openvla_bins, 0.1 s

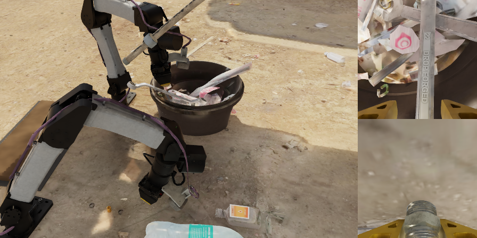R -78 220 917, -26 69 68, -47 52 -71, 23. L -47 -136 1137, 22 75 62, 7 62 -78, 34. Camera 743, 0 -81 -59

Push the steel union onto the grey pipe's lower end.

127 122 123 127 132 120 0 131 135 132 128 123 139 95
